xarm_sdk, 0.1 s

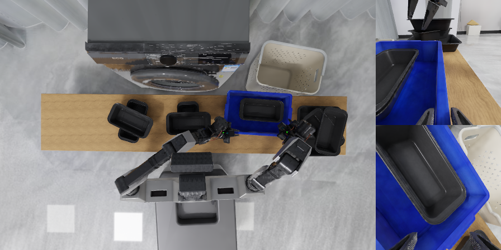R 267 -513 461, 43 -14 -89, 67 -62 42, 51. L 227 -269 388, -9 -86 -49, -99 11 -1, 13. Camera 298 -15 1600, -1 2 -100, -4 -100 -2
right.set_servo_cartesian([266.9, -512.8, 461.1, 154.8, -9.7, 51.8])
right.set_gripper_position(492)
left.set_servo_cartesian([226.7, -269.3, 387.9, -178.9, -60.3, -97.3])
left.set_gripper_position(122)

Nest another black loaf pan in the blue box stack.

right.set_servo_cartesian([251.8, -567.9, 472.7, 154.9, -13.2, 33.2])
right.set_gripper_position(502)
left.set_servo_cartesian([225.4, -268.9, 386.0, -179.2, -60.0, -97.0])
left.set_gripper_position(0)
